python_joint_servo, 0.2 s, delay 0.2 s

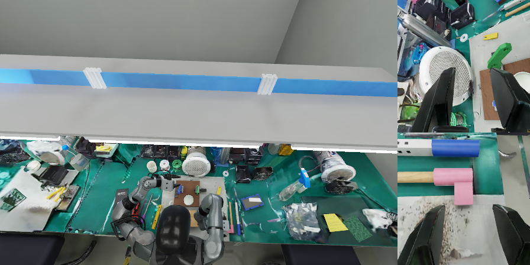R joints -106 -19 136 -18 -54 -65 41, 124 -228 29, -2 -72 -70, -100 -1 4, 43. L joints -69 69 -21 -23 -35 32 -58, 295 47 273, 32 -81 -50, -82 2 -57, 33. Camera -48 -66 1090, 64 3 -76, 7 -100 2
right.servo_j([-1.848, -0.340, 2.374, -0.311, -0.938, -1.141, 0.717])
right.gripper.move(0.043)
left.servo_j([-1.207, 1.202, -0.368, -0.394, -0.615, 0.555, -1.020])
left.gripper.move(0.033)

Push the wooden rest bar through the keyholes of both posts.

right.servo_j([-1.782, -0.390, 2.338, -0.287, -0.988, -1.196, 0.759])
right.gripper.move(0.044)
left.gripper.move(0.034)
